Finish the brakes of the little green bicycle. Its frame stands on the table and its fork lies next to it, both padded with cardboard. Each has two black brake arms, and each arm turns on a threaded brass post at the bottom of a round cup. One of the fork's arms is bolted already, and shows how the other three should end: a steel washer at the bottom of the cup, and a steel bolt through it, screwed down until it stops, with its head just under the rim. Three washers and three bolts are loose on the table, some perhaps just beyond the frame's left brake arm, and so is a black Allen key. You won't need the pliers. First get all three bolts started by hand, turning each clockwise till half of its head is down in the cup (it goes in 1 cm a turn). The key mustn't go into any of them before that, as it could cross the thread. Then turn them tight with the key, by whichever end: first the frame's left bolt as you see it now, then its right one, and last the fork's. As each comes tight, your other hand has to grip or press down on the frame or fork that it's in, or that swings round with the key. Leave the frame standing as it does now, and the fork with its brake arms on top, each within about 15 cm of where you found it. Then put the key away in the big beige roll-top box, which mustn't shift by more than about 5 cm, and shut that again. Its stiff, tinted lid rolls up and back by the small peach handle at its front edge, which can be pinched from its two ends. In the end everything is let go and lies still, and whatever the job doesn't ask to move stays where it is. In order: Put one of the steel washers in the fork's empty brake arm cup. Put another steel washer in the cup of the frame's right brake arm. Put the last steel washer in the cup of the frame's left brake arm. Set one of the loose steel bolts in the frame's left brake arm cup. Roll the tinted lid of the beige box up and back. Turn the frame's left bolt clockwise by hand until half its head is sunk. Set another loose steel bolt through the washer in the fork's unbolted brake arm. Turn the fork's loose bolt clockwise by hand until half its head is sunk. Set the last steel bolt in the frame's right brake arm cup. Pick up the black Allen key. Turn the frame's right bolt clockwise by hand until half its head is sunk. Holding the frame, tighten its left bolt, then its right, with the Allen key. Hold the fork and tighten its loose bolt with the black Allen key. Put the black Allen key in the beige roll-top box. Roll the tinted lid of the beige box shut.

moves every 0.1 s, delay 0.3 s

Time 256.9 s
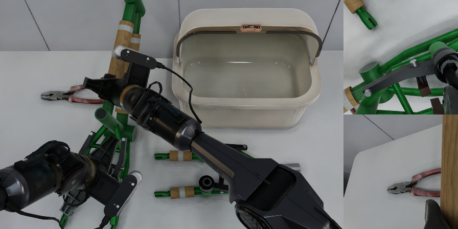C557 R454671383451554568580560510032 L454679330507594534441532426010

L499509500499502502491
L499509500
L499509500
L499509501
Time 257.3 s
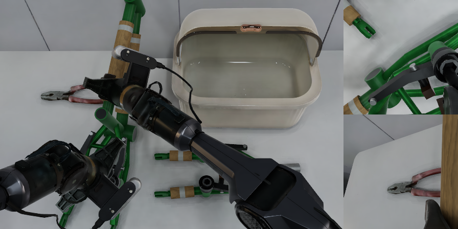C557 R454671383451554568580560510032 L454679330507594534432530433010

L499509500
L499504500499496499491
L499500500499492497491
L499496498499493497491
L499492496500495498491
L498488495500497499491
